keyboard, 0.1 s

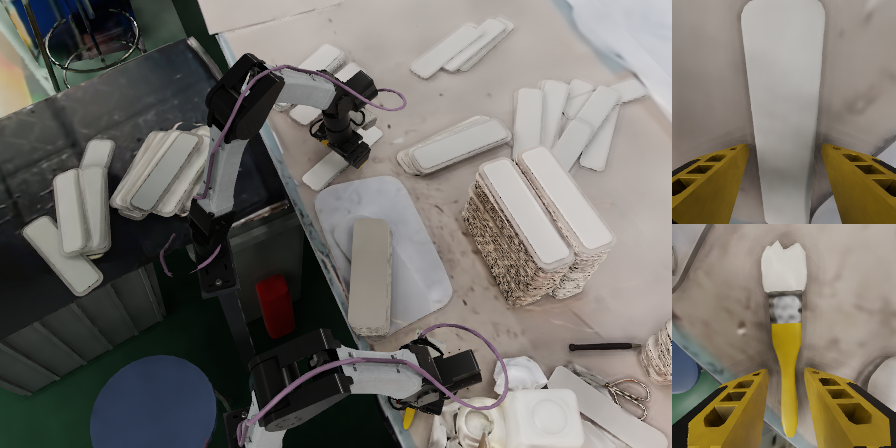R 148 1212 366, 7 97 24, 95 1 -31, 35. L 15 1211 938, 11 99 13, 73 1 -68, 74. Camera 1225, 0 85 52, 100 0 0

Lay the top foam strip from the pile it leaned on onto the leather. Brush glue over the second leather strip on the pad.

R> x5 L> x5
